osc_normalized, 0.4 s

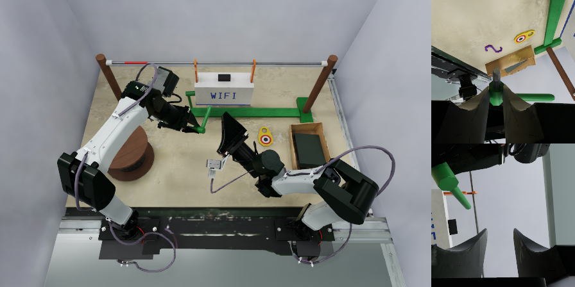R 276 -19 292, 62 71 35, -40 -10 91, 36. L 277 72 232, 16 -44 -89, 89 -33 32, 19. Camera -171 11 957, 48 -1 -88, 0 -100 1

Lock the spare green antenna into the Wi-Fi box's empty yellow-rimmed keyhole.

[0.040, 0.048, 0.012, -0.032, -0.021, 0.010, 0.18, 0.000, -0.005, 0.009, 0.001, 0.002, 0.027, 1.00]
